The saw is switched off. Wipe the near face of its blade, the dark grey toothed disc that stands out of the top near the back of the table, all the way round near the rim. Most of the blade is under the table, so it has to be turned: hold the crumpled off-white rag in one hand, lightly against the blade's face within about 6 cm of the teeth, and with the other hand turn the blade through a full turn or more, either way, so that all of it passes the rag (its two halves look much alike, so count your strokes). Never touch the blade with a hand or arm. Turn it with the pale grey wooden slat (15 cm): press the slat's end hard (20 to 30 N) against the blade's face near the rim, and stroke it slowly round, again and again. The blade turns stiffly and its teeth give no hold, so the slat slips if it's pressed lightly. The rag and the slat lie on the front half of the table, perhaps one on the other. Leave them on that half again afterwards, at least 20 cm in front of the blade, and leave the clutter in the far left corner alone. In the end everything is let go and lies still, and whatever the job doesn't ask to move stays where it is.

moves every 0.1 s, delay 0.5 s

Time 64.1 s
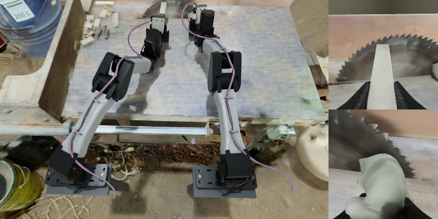C565 R540676453487538591599500514033 L496662438515497599599501485023

L498503505
L498503505
R500499502 L492495507498501501490
R500498503502500500490 L486487510498500501490
R500498505 L478483513499498501490
R500500505 L471479517499497500490
R500501504 L464476520500496500490
R500505501 L456471524500495500490
R500506499 L467467522501498500490
R500506499 L478463520501501500490
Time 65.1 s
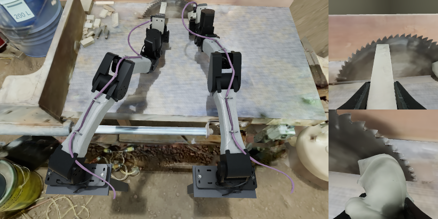C565 R540674454487537592599501513033 L496662438515497599599501485023

R500505499 L487460518502504500490
R500505499 L497457516502507499490
R500505499 L498458517502506500490
R500503499 L499459517501506500490
L498460518500506500490
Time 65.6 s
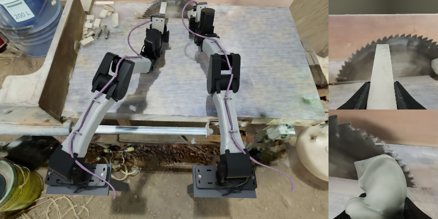C565 R540673455487535593599500513033 L496662438515497599599501485023

L496463518500505500490
L489473516499501500490
L483481515498498500490
L478484514498496500490
L481487512498497500490
L483488511498497500490
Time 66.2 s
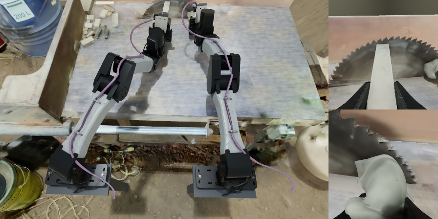C565 R540675455487536592599500513033 L501660438517499599599501483023

L485490510498497500490
L487491508498497500490
L489492507498498501490
L491494506497498501490
L493495505497498501490
L493495505497498501490
L492495505497498501490
L493495505497498501490
L493495505497498501490
R500498501 L493495505497498501490
R500497501 L493495505497498501490
R500497501 L492495505497498501490
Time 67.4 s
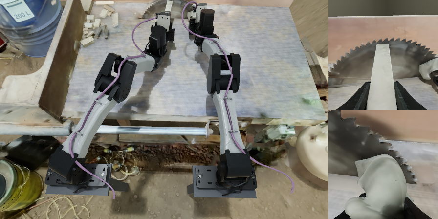C565 R540675455487537592599501513033 L502659438517499598598501483023

R500497501 L492495505497498501490
R500497501 L493495505497498501490
R500497501 L493495505497498501490
R500497501 L493495505497498501490
R500498501 L492495505497498501490
R500497501 L492495505497498501490
R500497501 L489491508498498501490
L485487510498497501490
L476483514498495501490
R500502500 L467480519499494501490
R500502500 L458476522499492500490
R500503499 L449473526500491500490
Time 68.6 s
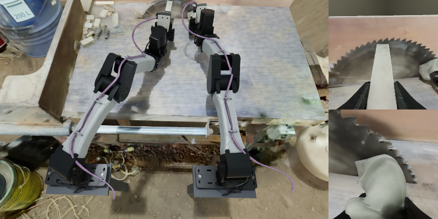C565 R540675455487536592599501513033 L502659438517499598598501483023

R500505499 L460472524500494500490
R500506499 L471471522500497500490
R500506499 L481471520500500500490
R500505499 L489471519500504500490
R500505499 L488473519500503500490
